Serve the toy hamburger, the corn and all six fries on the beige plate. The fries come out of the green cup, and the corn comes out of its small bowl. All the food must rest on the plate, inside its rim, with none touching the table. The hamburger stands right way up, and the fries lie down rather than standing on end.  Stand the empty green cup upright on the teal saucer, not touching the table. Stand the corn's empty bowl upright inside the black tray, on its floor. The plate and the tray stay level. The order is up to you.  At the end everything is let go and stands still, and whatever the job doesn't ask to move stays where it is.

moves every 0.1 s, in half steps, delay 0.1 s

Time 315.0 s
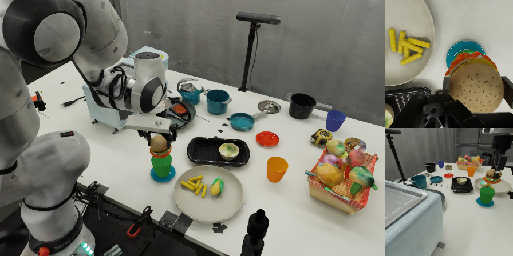C540 R470681438502600501403502522065e433537360

R571502458498504506490
R553502471
R551508469e493500524
R551516469498502504490
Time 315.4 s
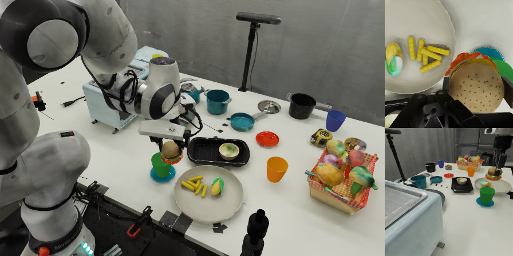C540 R480682431500600501403500525065e435537359

R563524460498504502490
R553516473
R553518471e526508505
R555524467502504498490
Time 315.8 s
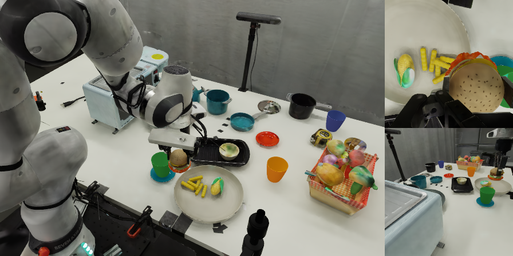C540 R488686424500600499404500527065e436538362

R559534456
R541530471504506504490
R537538475506508506490
R541540475506508506490
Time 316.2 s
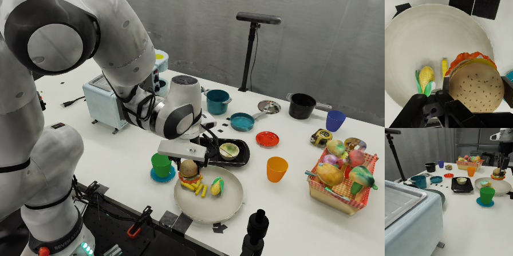C540 R496690415502600498404502528065e442540359

R551544469504508504490
R541536479504506504490
R543540479504506504490
R549544477504508504490
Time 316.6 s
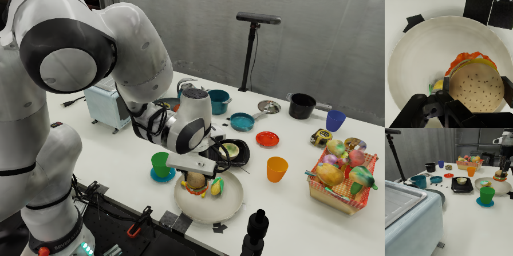C540 R502695408501600498405502530065e450543355

R557548468504508502490e575546460
R546540481504506502490e561540466
R538546489504506504490
R532548495504506504490
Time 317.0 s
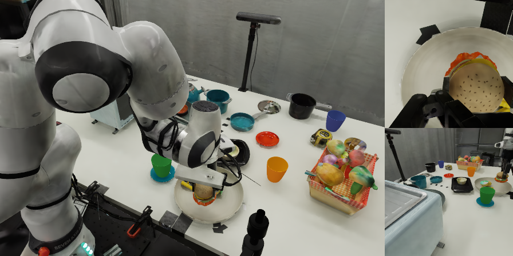C540 R508701402501600498405501532065e457547351

R532550495504506502490
R528542501
R520540507
R516536512
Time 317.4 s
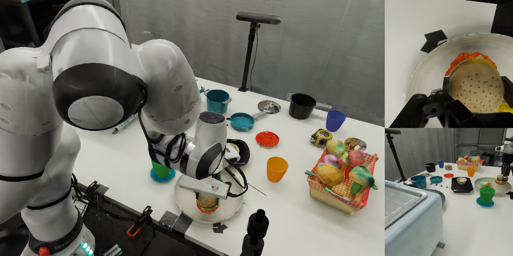C540 R511706399500600499406500533065e462551348

R514532514
R512530514
R512528514
R512522512
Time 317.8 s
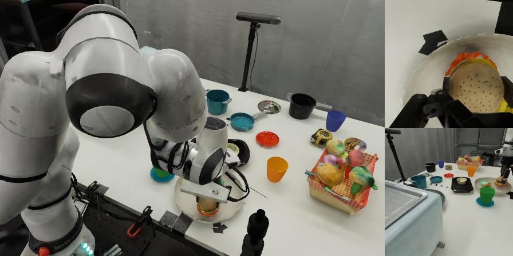C540 R511710399499600499406500533065e466554348

R514522512e526526493
R514522510e526526491
R514518510
R512516506
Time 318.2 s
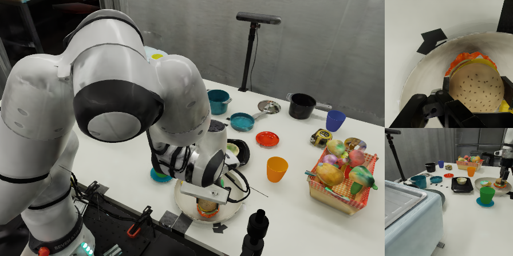C540 R511712400500600500406500533065e468556348

R514510504
R514508504
R514506504
R512506502
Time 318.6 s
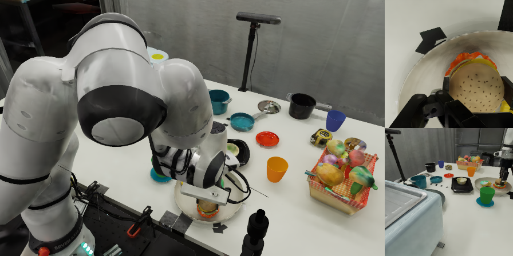C540 R511713401500600500406500534065e469557347

R510506502500502500523
R506504500498500500523
R502502500498500500523
R500502500498500500516
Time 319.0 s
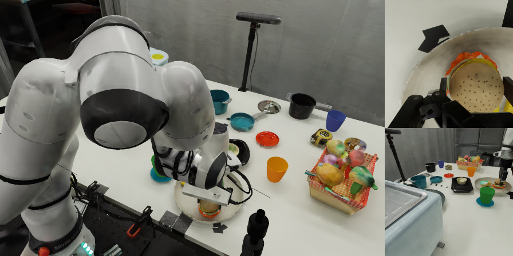C540 R513714401500600501406500534080e470558347

R498500500498500500508
hold
hold
hold
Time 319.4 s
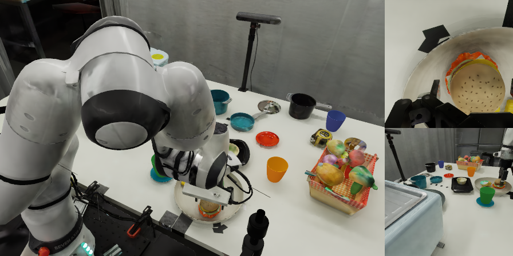C540 R512714401500600500406500534087e470558347

hold
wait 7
R500482498
R500468498
R494434496
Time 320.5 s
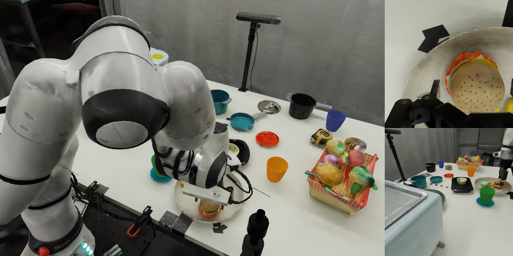C540 R513714401500600500406500534087e469557347

R484406492
R459384477
R437374458
R439408452494496500500e368416514
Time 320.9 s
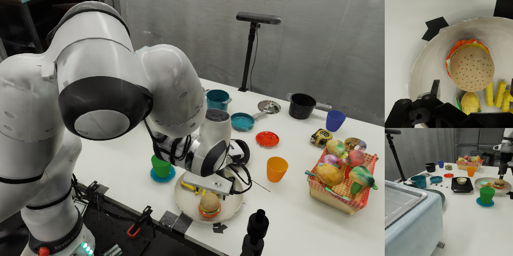C540 R512699404500600504407498536087e460550346

R451450449492496500500e406444518
R463486457492496500500
R473500477
R482502488
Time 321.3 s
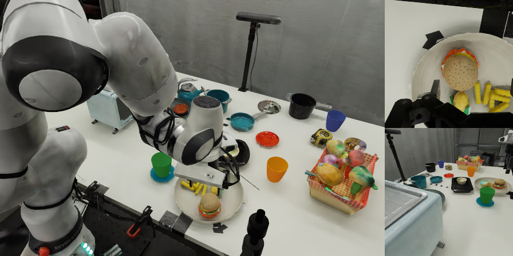C540 R507692398501600499406502535087e448542347

R486500492
R492500494
R496500496
hold
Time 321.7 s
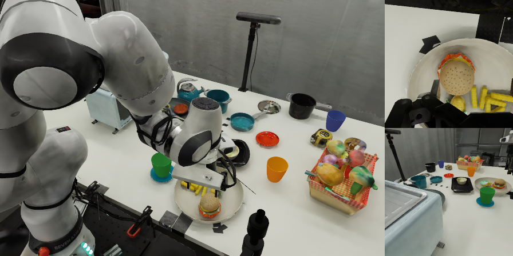C540 R506693397500600500406500534087e447542348

hold
R502498504
hold
hold
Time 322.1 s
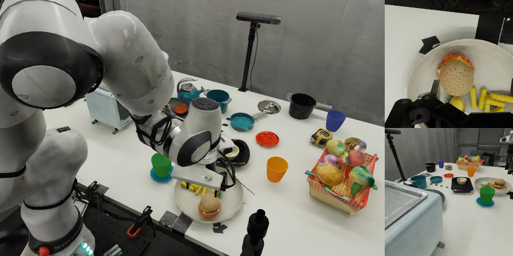C540 R506692397500600500406500534087e447542348

hold
hold
hold
hold
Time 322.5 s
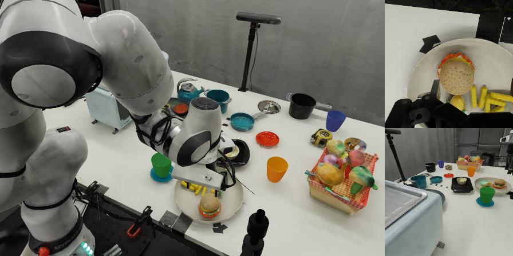C540 R506692398500600500406500534087e447542348

hold
hold
hold
hold
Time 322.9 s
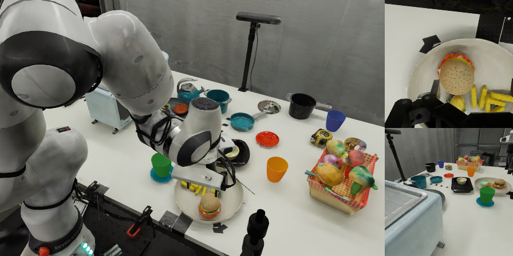C540 R506692398500600500406500534087e447542348

hold
hold
hold
hold
